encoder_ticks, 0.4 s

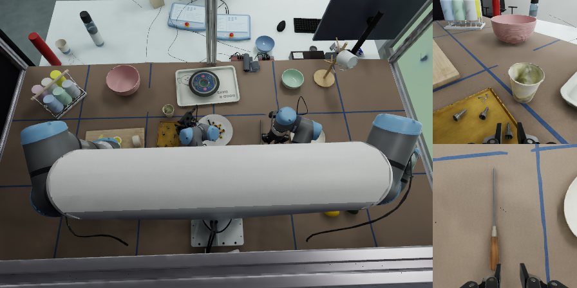R joints 34 -81 123 -92 112 70, 352 -302 142, 0 0 -100, -9 -100 0, 30. L joints -23 -139 -76 -66 -62 -130, 529 203 39, 49 64 -59, 79 -61 0, 24. Camera -165 23 1438, 37 -2 -93, -4 -100 1
2437,1132,3442,998,3321,2842,30,1785,465,1188,1294,1340,566,24

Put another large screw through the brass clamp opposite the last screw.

2437,1132,3442,998,3321,2842,30,1786,466,1205,1277,1341,565,24
